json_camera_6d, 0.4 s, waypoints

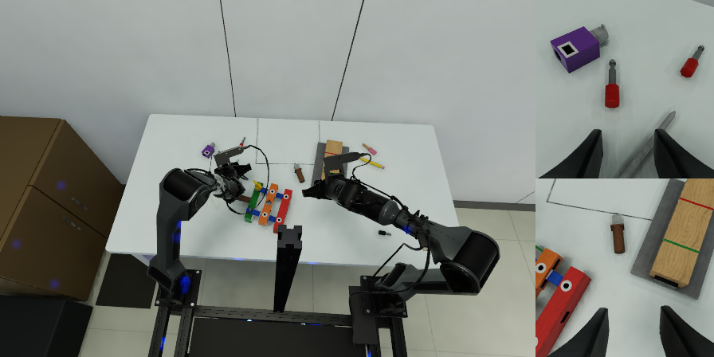R 170 20 935, -11 -8 99, 98 -18 9, 37. L -149 -42 1145, -17 -34 92, 95 -32 6, 36. Camera 1016, -1 -49 -87
{"right": {"position": [0.170, 0.020, 0.935], "rotation": [-0.168, -0.981, -0.097, 0.980, -0.177, 0.093], "gripper": 0.037}, "left": {"position": [-0.149, -0.042, 1.145], "rotation": [-0.275, -0.884, -0.379, 0.946, -0.319, 0.058], "gripper": 0.036}}

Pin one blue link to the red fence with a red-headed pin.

{"right": {"position": [0.170, 0.020, 0.935], "rotation": [-0.167, -0.981, -0.098, 0.980, -0.177, 0.094], "gripper": 0.037}, "left": {"position": [-0.163, -0.049, 1.144], "rotation": [-0.188, -0.878, -0.440, 0.948, -0.279, 0.151], "gripper": 0.037}}
